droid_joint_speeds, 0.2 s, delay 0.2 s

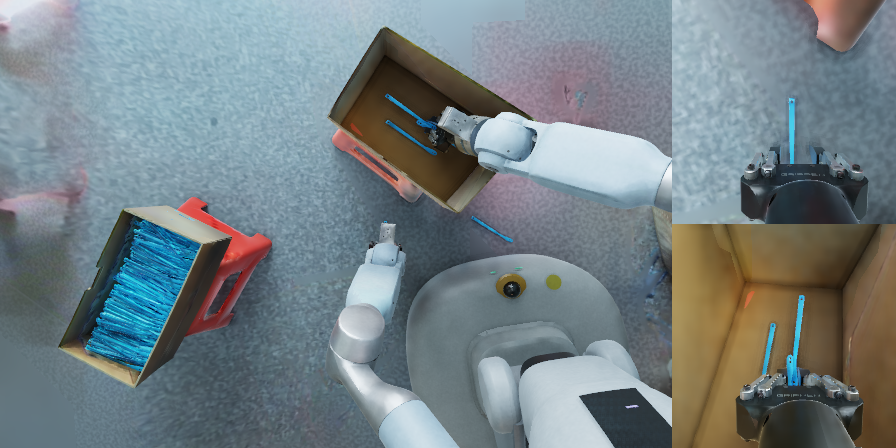R joints 18 89 -92 58 102 -30 9, 561 137 349, 26 33 -91, 79 -62 0, 16. L joints 24 -64 87 -42 -101 17 -9, 258 290 15, 0 1 -100, -28 -96 -1, 41. Camera 478 250 1515, -9 11 -99, -19 -98 -10

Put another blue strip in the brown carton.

[0.00, 0.00, 0.00, 0.00, 0.00, 0.00, 0.00, 1.00, 0.00, -0.01, 0.00, 0.01, 0.00, 0.00, 0.01, 0.60]
